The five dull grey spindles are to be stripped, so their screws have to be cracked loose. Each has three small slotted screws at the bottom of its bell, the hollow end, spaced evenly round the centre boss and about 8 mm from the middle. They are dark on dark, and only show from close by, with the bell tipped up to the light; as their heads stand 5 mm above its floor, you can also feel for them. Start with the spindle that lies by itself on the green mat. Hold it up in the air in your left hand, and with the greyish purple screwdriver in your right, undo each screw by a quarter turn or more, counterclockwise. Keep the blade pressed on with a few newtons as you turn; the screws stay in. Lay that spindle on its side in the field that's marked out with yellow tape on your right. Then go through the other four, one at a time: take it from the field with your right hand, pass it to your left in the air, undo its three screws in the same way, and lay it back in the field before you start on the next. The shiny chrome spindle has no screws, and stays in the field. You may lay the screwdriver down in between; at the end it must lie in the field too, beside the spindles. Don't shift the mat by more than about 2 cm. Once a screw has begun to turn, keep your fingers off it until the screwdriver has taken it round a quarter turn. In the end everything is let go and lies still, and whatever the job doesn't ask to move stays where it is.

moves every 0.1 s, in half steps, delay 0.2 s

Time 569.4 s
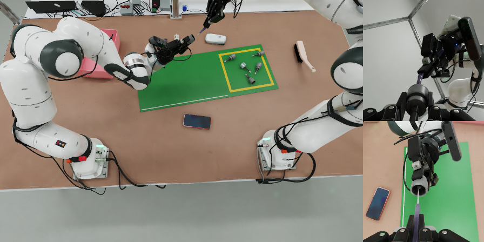C572 R529651406462591481478511597010e622590320 L514664401580441513449422464032e401613342

R512500493524484503491 L516494501466530491490
R512500493524486503491 L516494501466530491490
R512500491524486503491 L516494501466530493490
R512500491524486503491 L516494499464532493490
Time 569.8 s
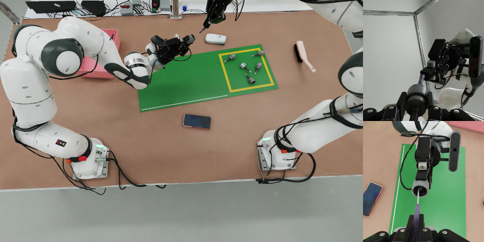C572 R529651406462591486471502596010e624589317 L514664402579440512443420483032e400614343

R512500491524484503491 L516494499464532493490
R512502493524484503491 L516496499466530491490
R514502493524484503491 L516496499466530491490
R514502493524486503491 L518496501466530491490
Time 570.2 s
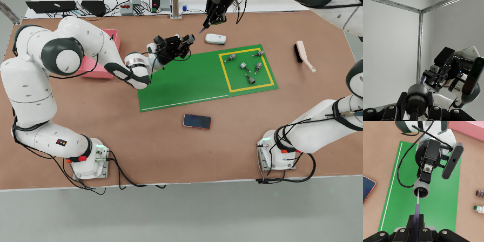C572 R529651405460591492464492593010e626588313 L514664402579440512439421506032e400615344

R514502493526486503491 L516496499466532491490
R512500493526484503491 L516494499466532493490
R512500493526484503491 L516494497466532493490
R514500493518488501491 L516492497476522493490
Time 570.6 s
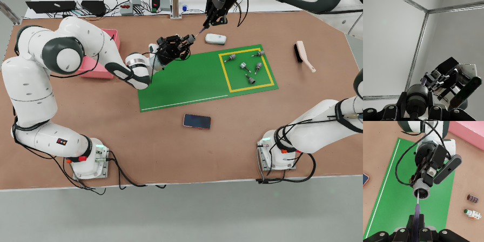C572 R529651405458591498457482589010e629587310 L514665402578439512438427528032e399616346

R514502493512494499491 L518494497486514495490
R514502495508498498491 L516494497492508498490
R512502497506498498491 L514494499496506498490
R512502497506498498491 L514492499498506498490
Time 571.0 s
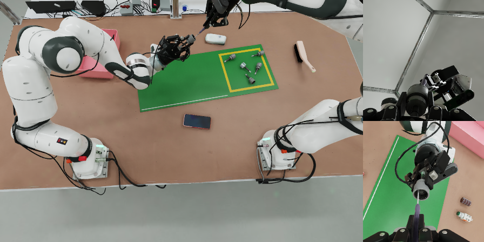C572 R529650404457590502453476585010e631586308 L514665402578438512439432542032e399617347

R512502497506498498491 L514492499
R512502497506498498491 L512492499
R510504498 L510494498
R508506498 L510496498
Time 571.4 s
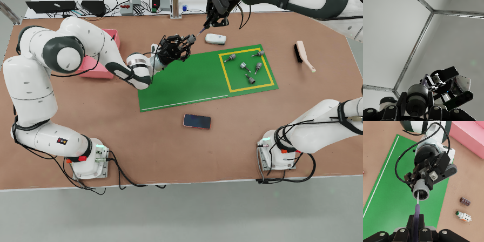C572 R529650404457590503453475585010e631586307 L515665402577438511440433543032e399618347

R508506498 L508496498
R508506498 L508496498
R510504498 L508496498
R514502499 L508496498
R520496499 L508496498
R526492501 L508496498
R532488501 L506498498
R538486504 L506500498
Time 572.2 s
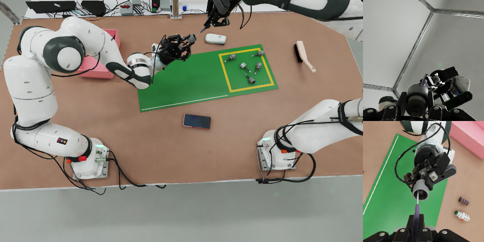C572 R530649404457590504453474584010e632586307 L516664402577437511439433544032e399618348

R540486504 L504504498
R542486504 L498506500
R544486504 L492508506
R544488504 L490508506
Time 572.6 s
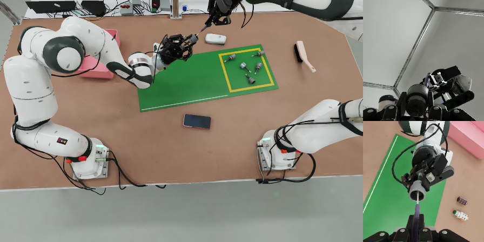C572 R531648405456590505453473584010e633586306 L518663401577437510440433544032e399618348

R542490504 L490506506
R540492502 L492504504
R536492502 L492500500
R532492499 L492496494
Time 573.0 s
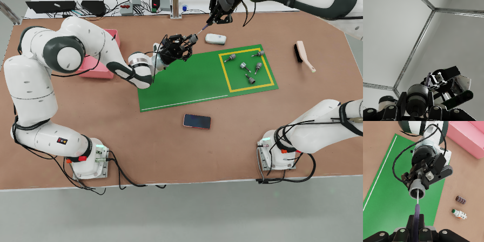C572 R532647405456589505453472584010e634586305 L517664402577437510440433544032e399618348

R532486497488512496490 L493492488512490502490
R532480495478524495490 L493488484524480503490
R530478495470536495490 L491486482536470506490
R524478497466542497490 L491484480542466506490
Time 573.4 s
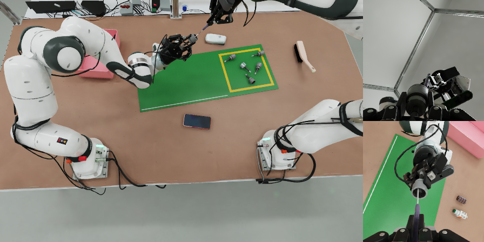C572 R533646404456590504456475586010e634586305 L517664402577438511439431540032e399618348

R522484499464544498490 L491484480554456508490
R518490503462544498490 L493484482564448509490
R514498505462544498490 L495484484548460508490
R510504506462544498490 L497484486528474505490
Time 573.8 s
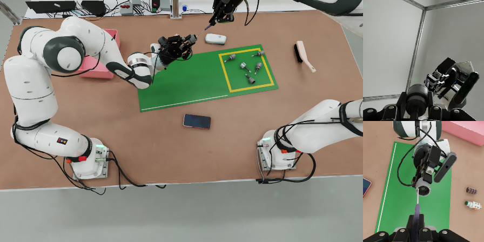C572 R534644402457590499472487595010e634586306 L516664402577437510437424515032e399618348

R510504506462544500490 L497484488514486503490
R512500506462544500490 L494484490506490500490
R514496507460544500490 L494484490504490500490
R516494505460544500490 L494484490504492500490
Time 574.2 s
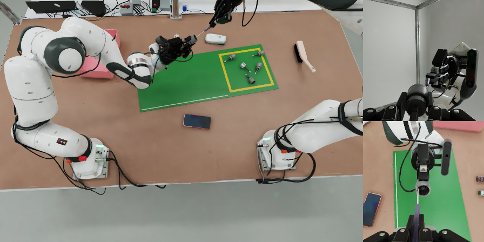C572 R534645401456590493493504600010e632586307 L516664401578438509438422496032e400617347

R516492507470532499491 L496486490502494502490
R514492509482520499491 L496490492
R512490508488510499491 L498494496
R512490506492506500491
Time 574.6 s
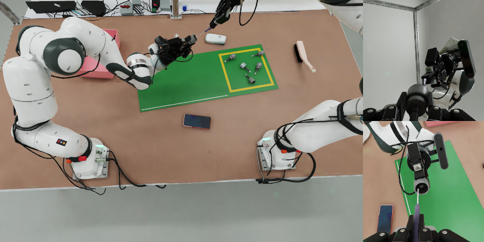C572 R535646401454588488511519598010e632586308 L516663400577438510438422493032e400616345

R512490508492504500490 L500504504
R512492508492504498491 L502506504
R510492508494504500491 L504506504
R506496508 L504504504
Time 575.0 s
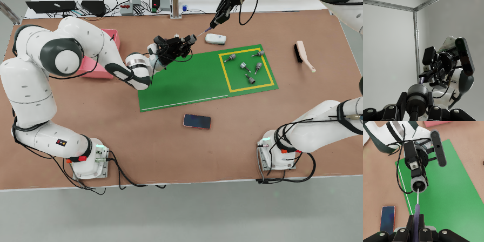C572 R535645401454588487513521597010e632586309 L515662399578438511438421493032e400614344

R502498504 L504504504
L504504504
L504504504
L504504504
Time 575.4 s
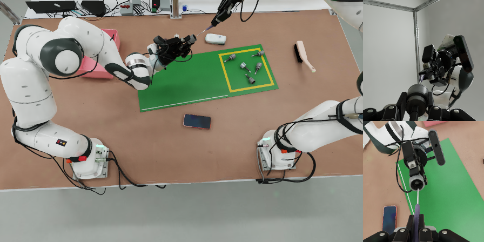C572 R536645402454587486515523596010e631586310 L515662399578438511439421493032e400614344

L504504504
L504502502
L504502502
L504500502
L504500502
L504498502
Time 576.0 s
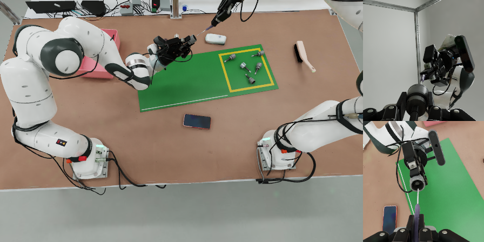C572 R536645402454588486515523596010e631586310 L515663399578438511439421493032e400614344

L502498502
hold
hold
hold
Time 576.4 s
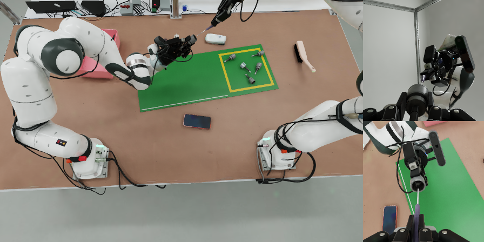C572 R536645402454588486515523596010e631586310 L516662400578438511439421493032e400615344

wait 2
R496502498
R490502498
R488506498502498500491
R486508499
R486510503
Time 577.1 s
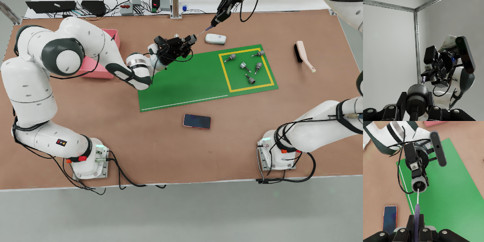C572 R535645401454588486514523596010e631586310 L516662400578438511438422493032e400615344

R488514507504498500491
R490516512
R489518516
R491520518
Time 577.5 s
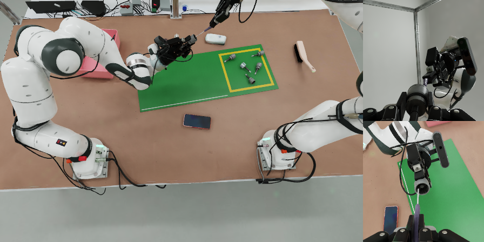C572 R534645400454588486513523597010e631586310 L516662400578438511438422493032e400615344

R493520520
R493518520
R493516518
R493514516
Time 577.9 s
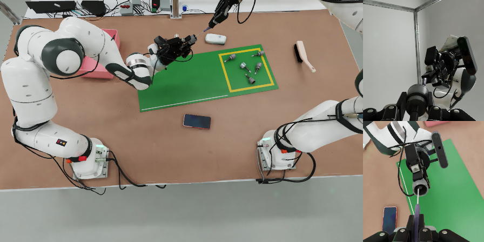C572 R533646401454588486513523596010e630587310 L516662400578438511438422493032e400615344

R493512514
R493512514
R494512512
R494512512
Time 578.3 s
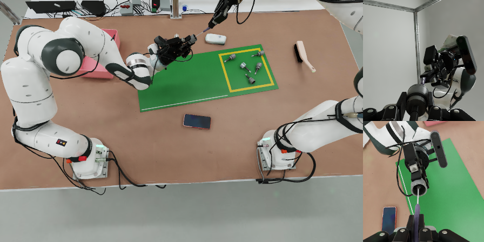C572 R533647402454588486514523596010e630587311 L516662400578438511438422493032e400615344

R494510512
R496510512
R496510512
R496510510
R498508506
R498504504
hold
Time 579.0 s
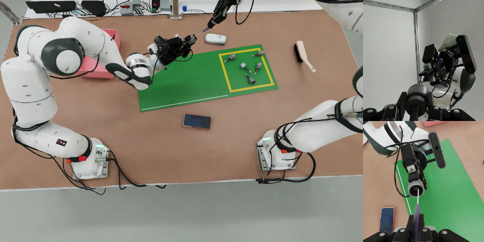C572 R533648403454588487513522597010e629587311 L516662400578438511438422493032e400615344

hold
R500496500
R500496498
hold
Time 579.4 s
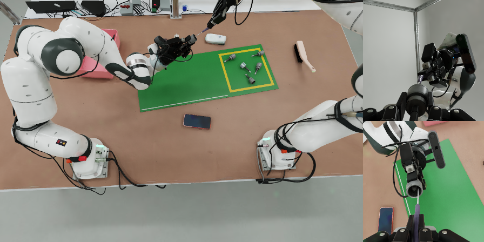C572 R532649403454588487513521597010e629587312 L516662400578438511438421493032e400615344

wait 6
R502500500
R500502500
hold
R500504500
R500506500
R498506500
R498508500
R498508500
R498510500
R498510500
R498510500
R498510500
R498510500
R500510500
R500508502
R500506502
hold
hold
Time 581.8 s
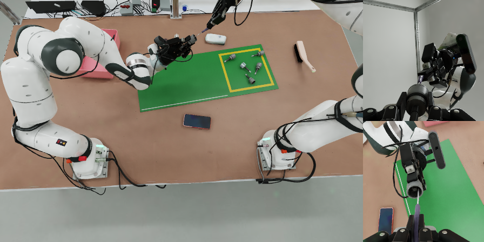C572 R532649403454588487513521597010e629587312 L515663400578438511438421493032e400615344

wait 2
R498502500
R496502500
R496504498
R494504498
R494504498
R494504498
R494504498
R494504498
R494504498
R494504498
R496504498 L504496500
R496504498 L504496500
R496504498 L504496500
R496504498 L504496500
R496504498 L504496500
L504496500
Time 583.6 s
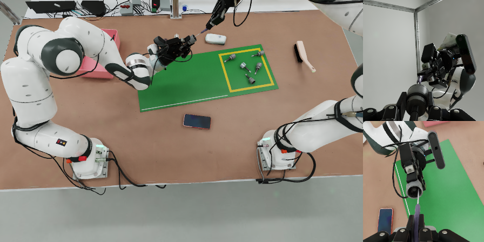C572 R531650403454588487513521597010e629587312 L515663400578438511438421493032e400615344

L504496500
R500502500506496500491 L502496502492508498490
R500502500510492502491 L502496502480516495490
R500504500516488503491 L502494502472524493490
R502504496520486503491 L502494500470526493490
